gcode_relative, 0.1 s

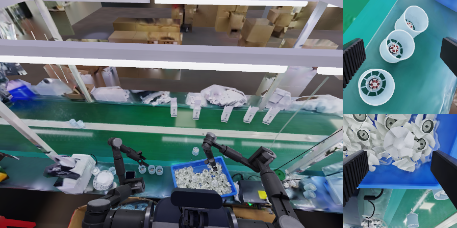R 451 -228 137, 10 -34 -93, 97 23 2, 63. L 447 295 124, -1 -62 -78, -81 -45 37, 75. Camera -96 67 1258, 69 5 -72, 7 -100 0

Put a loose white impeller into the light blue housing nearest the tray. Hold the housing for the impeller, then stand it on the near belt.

T1 G91 G1 X-1.3 Y-0.7 Z-2.7 A-0.1 B0.1 C0.0 S64.1
T2 G91 G1 X0.4 Y-7.7 Z-5.0 A-2.7 B-5.2 C-4.9 S74.7
